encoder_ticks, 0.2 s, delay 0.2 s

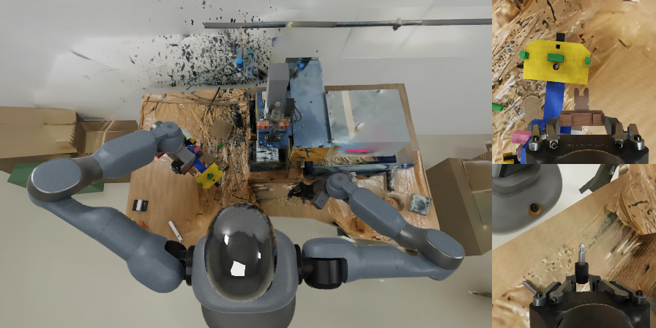R joints -48 9 -13 119 -24 20 -41, 314 -215 43, 16 46 -88, 55 69 46, 19. L joints -73 -43 118 -111 -22 4 59, 402 249 162, 1 1 -100, -76 65 0, 63. Camera -16 -15 1283, 36 1 -93, -1 -100 -1
1504,2153,1904,3407,1780,2276,1584,19,1219,1556,3393,790,1803,2097,2719,63

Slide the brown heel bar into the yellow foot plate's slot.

1502,2173,1903,3390,1819,2271,1593,3,1252,1507,3364,833,1797,2062,2717,47
